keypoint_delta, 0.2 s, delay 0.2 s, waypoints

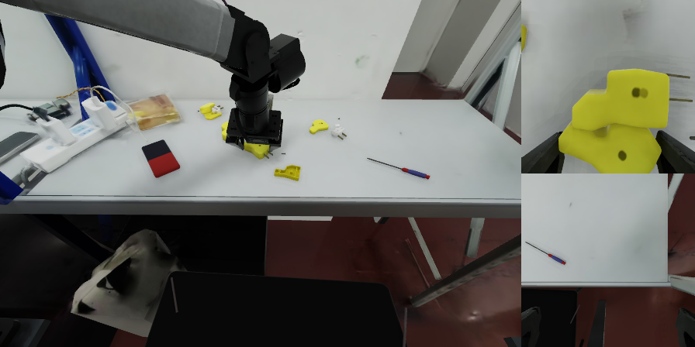R 456 33 259, 2 89 46, 100 -1 -3, 90. L -14 317 391, 3 95 32, 99 1 -12, 61. Camera 338, -1 72 69, 100 2 0

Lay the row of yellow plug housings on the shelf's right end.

R479519498475482507474493534 L502442493490501502509500500
